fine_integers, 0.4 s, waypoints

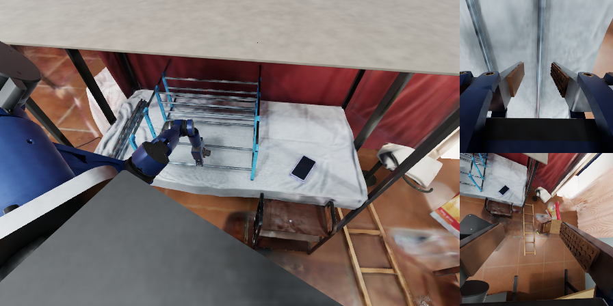R 284 -445 950, 54 0 -84, 47 -83 30, 75. L 507 505 73, 20 10 -97, -88 -42 -23, 41. Base. Head 31 52. Camera 14 31 996, 52 32 -79, 52 -85 0
28443,-44468,94958,27414,8376,8082,7522,50663,50513,7346,-24889,15709,-1759,4098,0,0,0,5481,9101

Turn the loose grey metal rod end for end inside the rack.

28445,-44438,95015,27370,8371,8062,7521,50298,50118,9598,-24890,15851,-1838,4990,-41,-7,-2,5463,9096
